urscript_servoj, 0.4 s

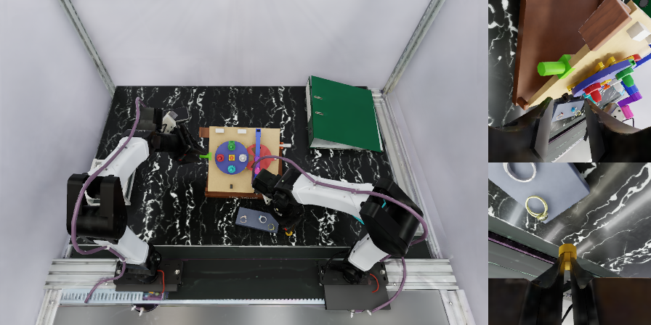R joints 53 91 55 -54 -1 14, 126 -118 55, 0 0 -100, 63 -78 0, 6. L joints -5 92 62 -28 34 -38, 344 164 143, 40 -60 -69, 22 -67 71, 37. Camera -178 10 968, 51 1 -86, 0 -100 -1
servoj([0.9261, 1.5937, 0.9565, -0.9383, -0.0093, 0.2506]) # right
rq_move(236) # right
servoj([-0.0857, 1.5991, 1.0801, -0.4896, 0.5964, -0.6566]) # left
rq_move(147) # left

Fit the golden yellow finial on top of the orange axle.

servoj([0.9250, 1.5834, 0.9765, -0.9671, -0.0093, 0.2462]) # right
rq_move(255) # right
rq_move(145) # left
